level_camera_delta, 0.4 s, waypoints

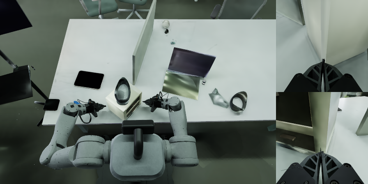R 73 1157 567, -81 50 31, 36 0 93, 0. L -226 1161 530, 76 53 39, 46 0 -89, 0. Camera 1231, 2 87 49, 100 -2 0

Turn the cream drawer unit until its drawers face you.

R503503510499499500500 L500498490500496499500
